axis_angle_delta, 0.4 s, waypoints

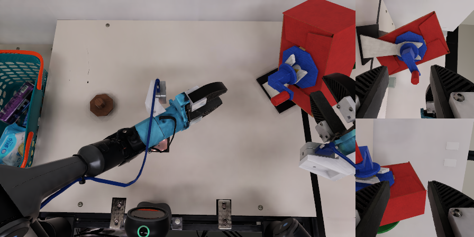R 291 -296 271, 94 26 -20, 17 10 98, 47. L 315 -115 173, 52 -86 -3, 7 1 100, 52. Camera 110 -32 700, 27 1 -96, 1 -100 -1

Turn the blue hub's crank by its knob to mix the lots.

right position: 0.0 0.0 0.0; rotation: 0.79 0.36 0.49 0.1; gripper: 4.8
left position: -0.2 0.2 1.0; rotation: -0.67 -0.74 -0.03 2.2; gripper: 5.2
